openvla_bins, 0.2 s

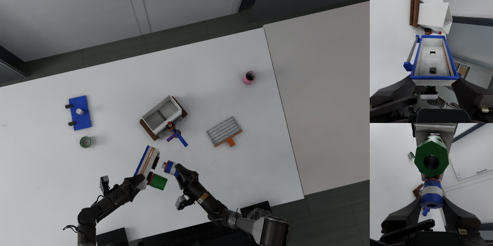R -26 181 1310, -67 -67 31, 19 -56 -81, 45. L -162 213 1252, 71 -47 53, 22 -56 -79, 76. Camera 1499, 0 -15 -99

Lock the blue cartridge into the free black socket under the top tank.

128 127 129 127 129 128 0 128 128 128 128 128 128 89
